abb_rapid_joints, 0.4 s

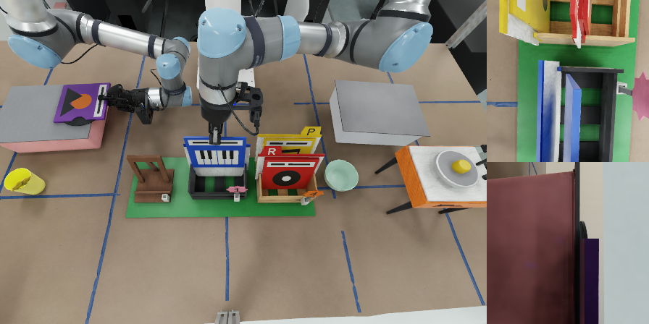R joints 12 -59 92 -169 79 81, 263 -452 111, 6 -100 1, 0 1 100, 31. L joints -40 -153 -86 -79 -115 -152, 533 -28 258, 8 -11 -99, 100 -3 9, 6. Camera 853 14 801, -42 6 -91, 5 100 4
T_ROB_R: MoveAbsJ [11.9,-58.9,92.1,-168.6,78.8,81.3], vmax, fine, tool0;
T_ROB_R: g_MoveTo 31.0;
T_ROB_L: MoveAbsJ [-40.2,-153.0,-85.7,-79.4,-115.4,-152.1], vmax, fine, tool0;
T_ROB_L: g_MoveTo 5.9;

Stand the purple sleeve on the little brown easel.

T_ROB_R: MoveAbsJ [11.9,-59.0,92.2,-168.6,78.8,81.3], vmax, fine, tool0;
T_ROB_R: g_MoveTo 0.0;
T_ROB_L: MoveAbsJ [-40.0,-152.7,-85.3,-80.2,-115.3,-152.3], vmax, fine, tool0;
T_ROB_L: g_MoveTo 0.0;
